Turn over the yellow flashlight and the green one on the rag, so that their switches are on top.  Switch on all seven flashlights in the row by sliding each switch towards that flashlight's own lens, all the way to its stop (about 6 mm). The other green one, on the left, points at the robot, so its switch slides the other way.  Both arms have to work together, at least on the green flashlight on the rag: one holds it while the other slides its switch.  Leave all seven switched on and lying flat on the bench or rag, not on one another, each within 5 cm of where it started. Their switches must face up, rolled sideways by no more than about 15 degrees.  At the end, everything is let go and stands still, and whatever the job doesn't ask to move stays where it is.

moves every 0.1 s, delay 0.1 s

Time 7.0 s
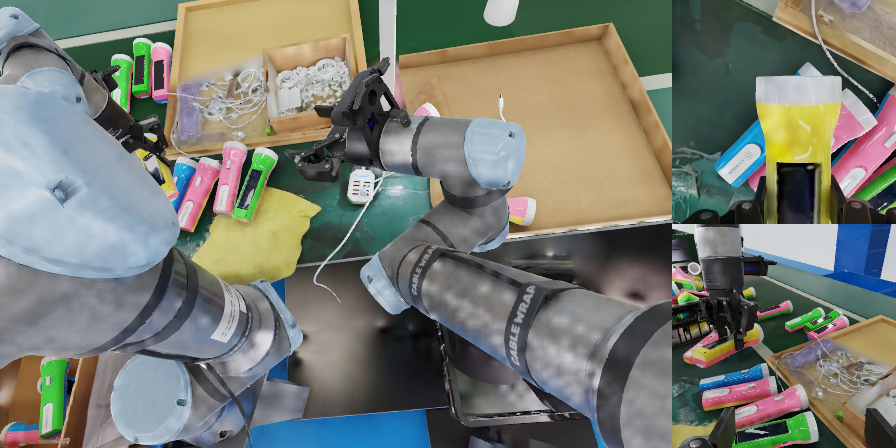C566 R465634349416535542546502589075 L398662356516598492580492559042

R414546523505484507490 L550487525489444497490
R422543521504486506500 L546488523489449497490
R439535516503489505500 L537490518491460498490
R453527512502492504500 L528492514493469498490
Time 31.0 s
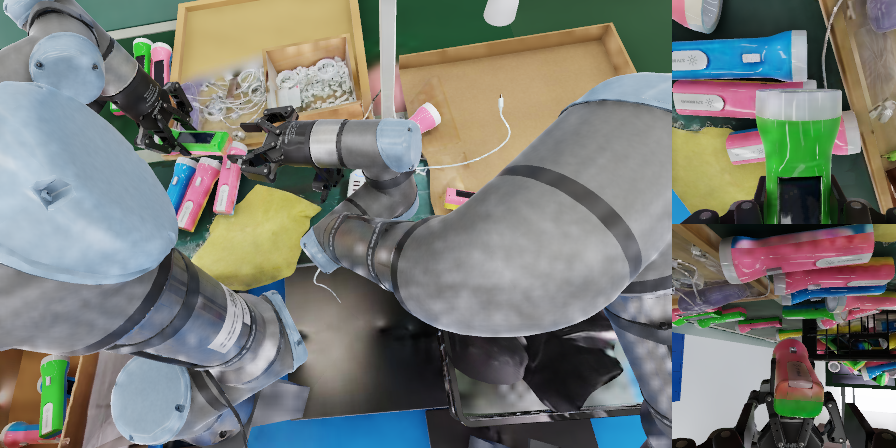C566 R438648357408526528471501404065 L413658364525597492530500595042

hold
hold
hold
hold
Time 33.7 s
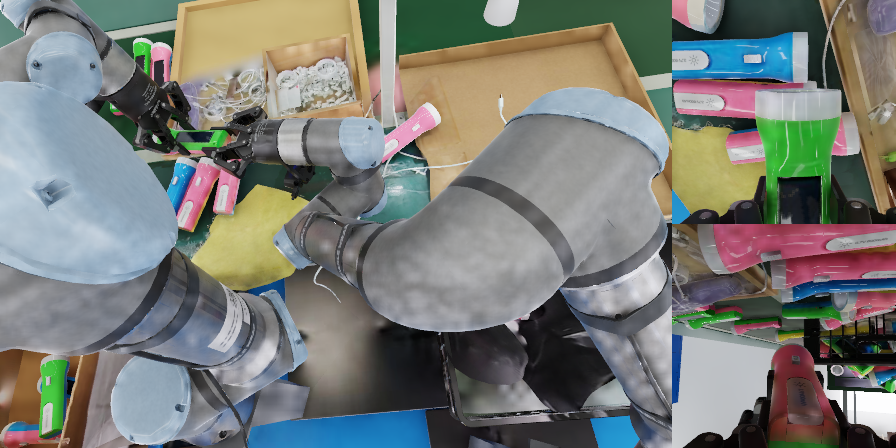C566 R425651361408526528471500404042 L412658365525597492529500596042

L500500500500500500524
L500500500500500500524
R500499500504499499490 L500497500500500500518
R500499500509498497490 L500494500
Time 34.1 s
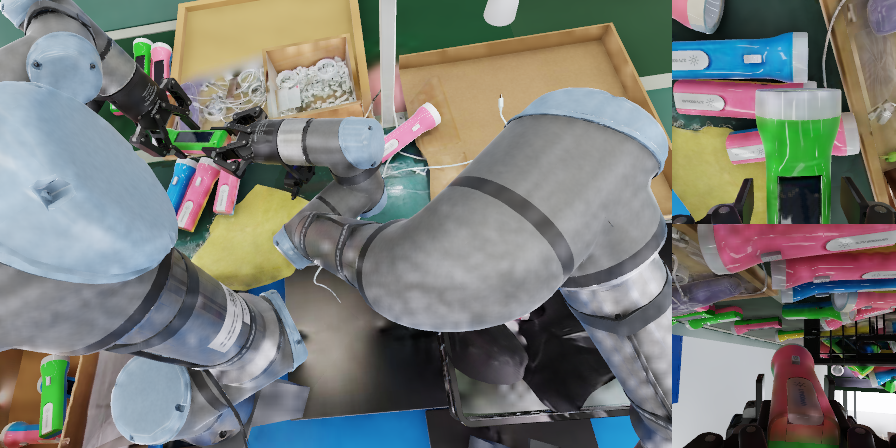C566 R425651361408526528471500404042 L412658365525597492529500596066

R500499500524494493490 L500485500
R500499500537490489490 L500475500
R501499500554485484490 L499468500
R501499500568481480490 L499463500
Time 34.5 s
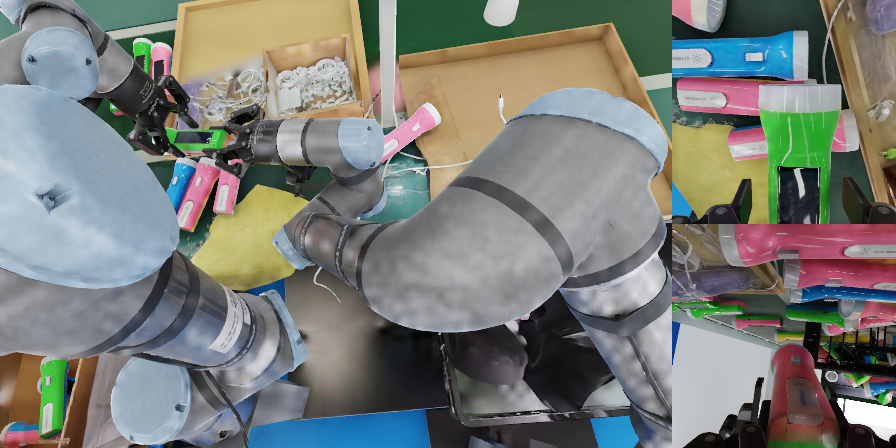C566 R425651361408526529477523405042 L413654364525596492529500596065

R501499500578478477490 L499467500
R501499499584476475490 L499472500
R501499499587475474490 L499481500
R501500499590475473490 L499488500
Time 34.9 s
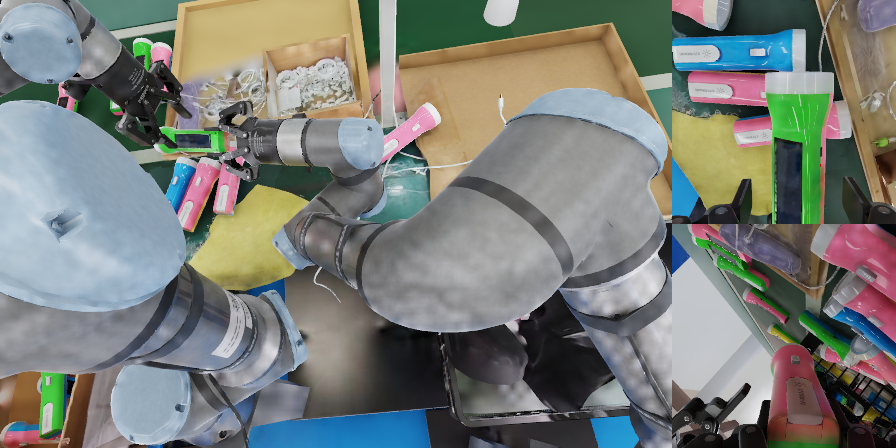C566 R425651361408526529501576435042 L413647364525596492529500596065

R501500500592474472490 L499493501
R501500500595473472490 L499495501
R501499500598472471490 L499497501500500500460
R501499500601472470490 L499497500500500500460
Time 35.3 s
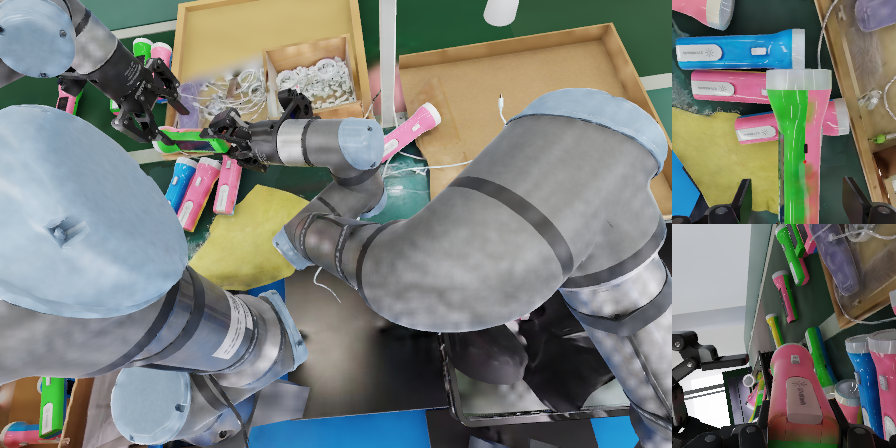C566 R425651361408526529526597495042 L413646364525596492529500596065

R501499500603471469490 L499498500500500500460
R501499500606470469490
R501500500602471470490 L500500500500500500460
R501500500598472471490 L500501500500500500463
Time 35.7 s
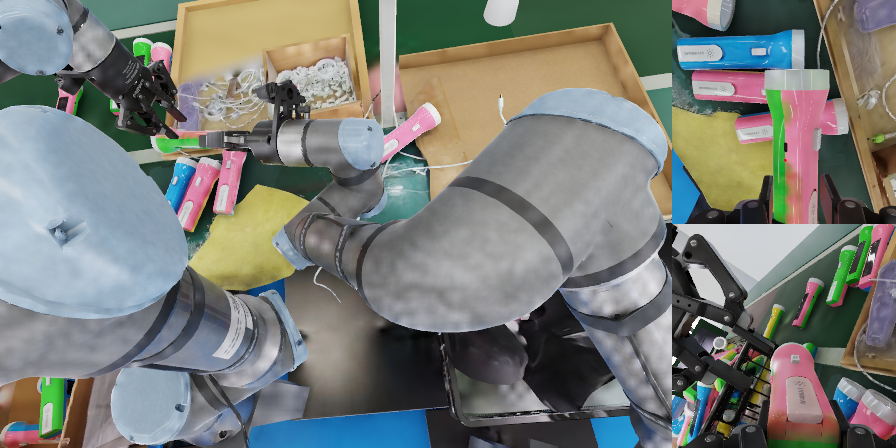C566 R424651361408526528538572558042 L412645364525596492529500596025

R501500500584476475490 L500501500500500500475
R501500501570480479490 L500501500500500500475
R501500501552486485490 L500501500500500500486
R501499501534491490490
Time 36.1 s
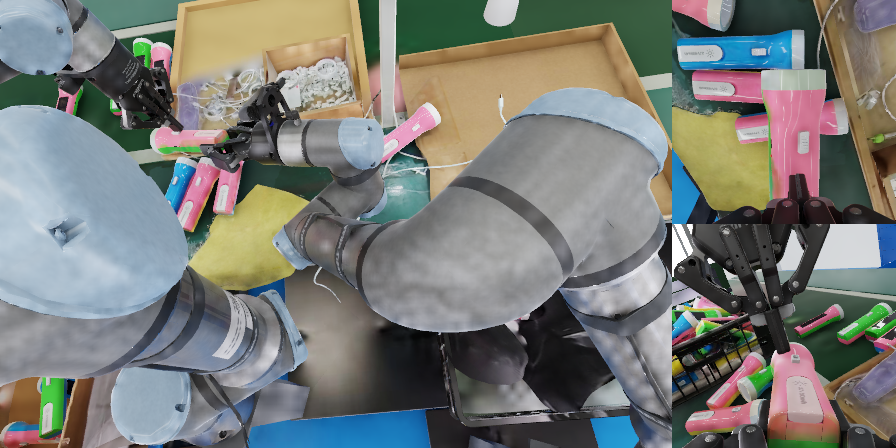C566 R424651361408526528533517593042 L412645364525596492529500596000

R501499501519495495490
R501499501509498497490
R501500501504499499490
hold
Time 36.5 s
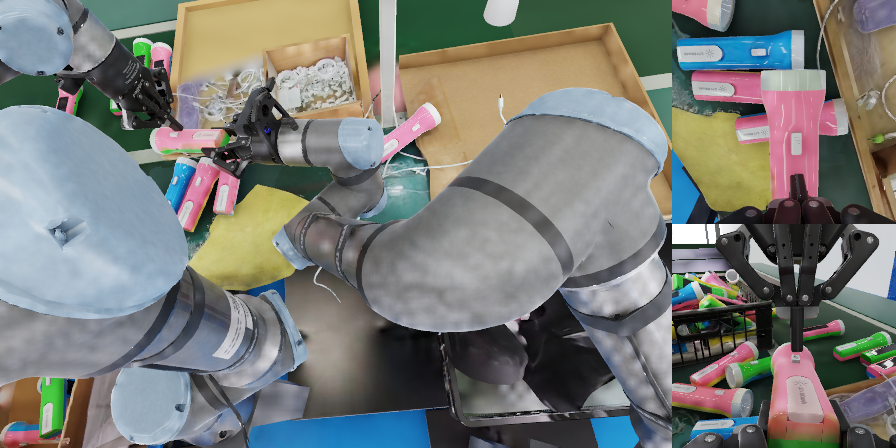C566 R424651361408526528529501596042 L412645364525596492529500596000

hold
hold
hold
hold
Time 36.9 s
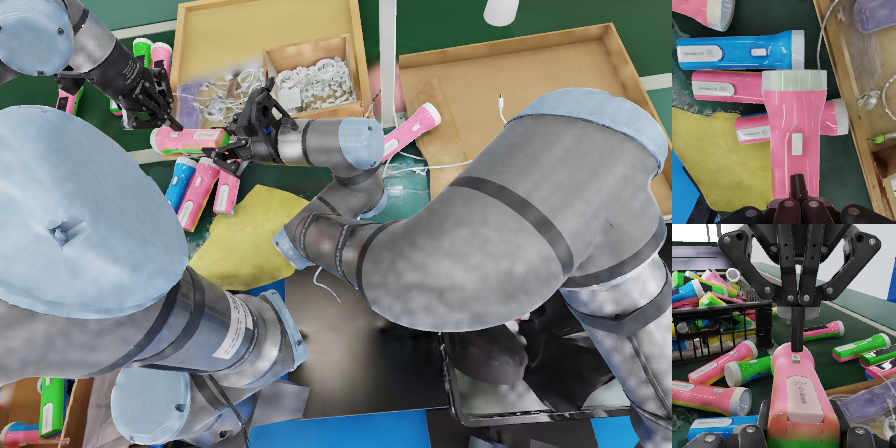C566 R425651361408526528529500596042 L412645364525596492529500596000

L500503500
L500507501
L500511501
L500514501
L498513501
L497512501
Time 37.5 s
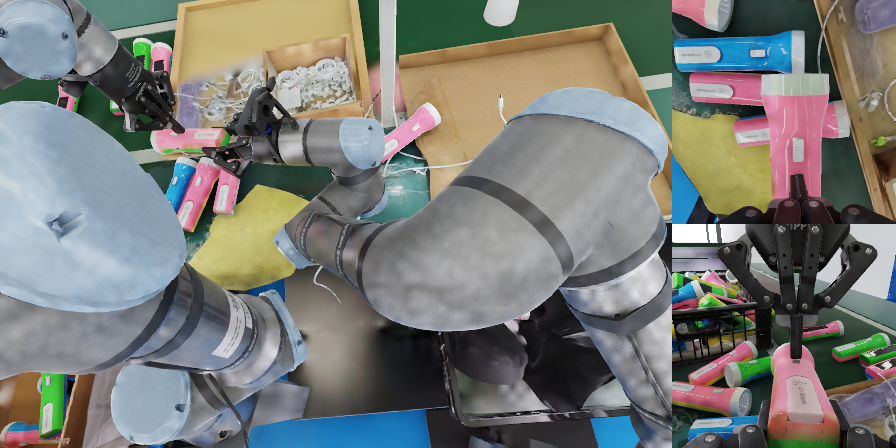C566 R425651361408526528529501596042 L412648365525596492529500596000

L495509501
L493508502
L493506502
L493505502
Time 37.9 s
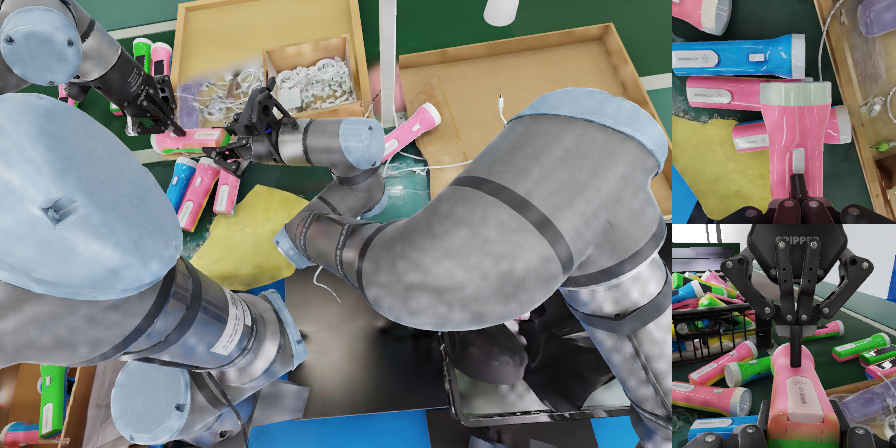C566 R425651361408526528529501596042 L411650365525596492529500596000

L494504501
L495503501
L496502501
L497501501
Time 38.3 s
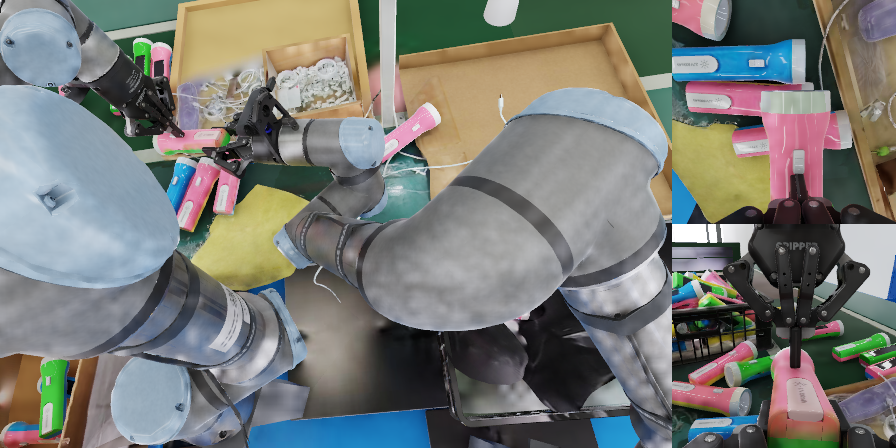C566 R425651361408526528529500596042 L410651365525596492529500596000

hold
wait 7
L499496500
L498491501
L499491501
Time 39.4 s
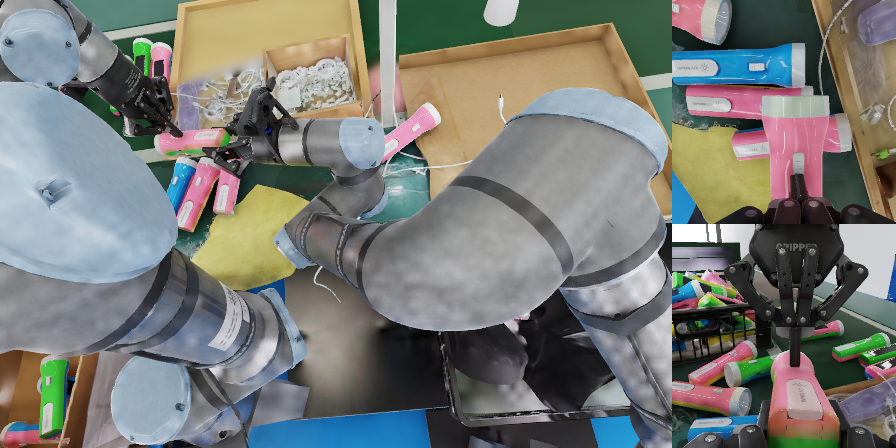C566 R425651361408526528529500596042 L409650366525596492529500596000

L500492500
L504494499499500498500
L506496499499500497500
L509496498499500496540
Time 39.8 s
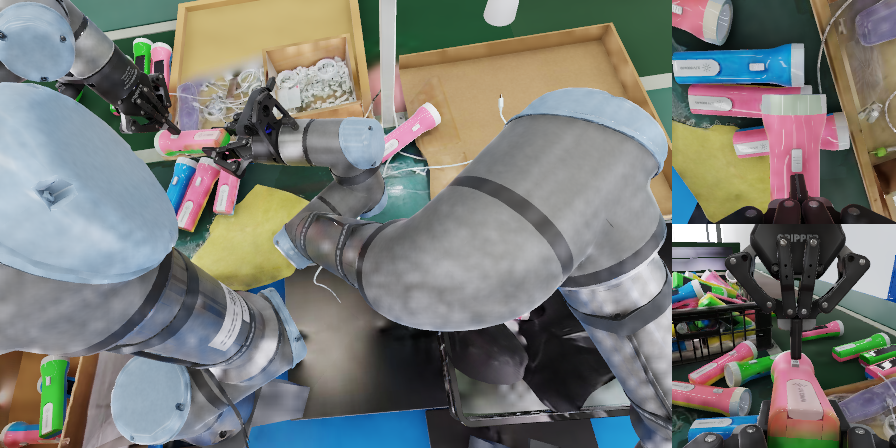C566 R425651361408526528529500596042 L409649366526596492529500596000

L510497498499500495540
L509498498499500496540
L507498498499500496540
L505499499499500497540
